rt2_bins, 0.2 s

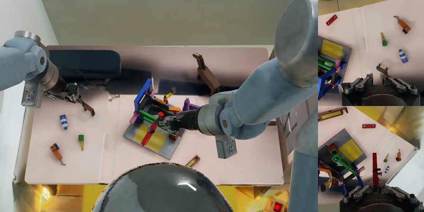R 434 -39 219, 36 59 -72, -41 79 45, 12. L 547 184 165, 9 -25 -96, 27 94 -21, 18. Camera 5 8 1215, 43 -5 -90, -11 -99 0

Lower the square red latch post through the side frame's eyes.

0 132 118 126 112 116 148 255 128 128 128 128 128 128 208
